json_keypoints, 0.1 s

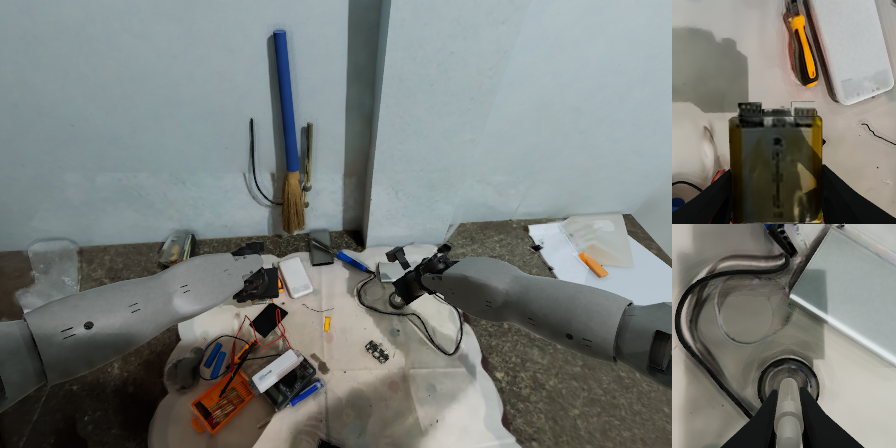R 658 -120 59, 35 24 -90, 56 -83 0, 14. L 615 246 122, 34 4 -94, 12 -99 0, 51. Base. Camera 159 60 850, 69 0 -72, 0 -100 0
{"right": {"points": [615.2, -148.7, 168.0, 647.9, -105.6, 59.5, 667.1, -134.1, 59.5]}, "left": {"points": [574.2, 240.7, 234.5, 619.5, 210.6, 121.8, 611.3, 281.1, 122.0]}, "base": [0.0, 0.0, 0.000]}

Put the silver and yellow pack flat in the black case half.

{"right": {"points": [615.2, -149.2, 163.8, 649.3, -108.7, 55.2, 665.1, -132.0, 55.0]}, "left": {"points": [574.5, 240.6, 234.7, 619.0, 215.5, 122.0, 612.0, 275.9, 122.2]}, "base": [-0.1, 0.0, -0.001]}
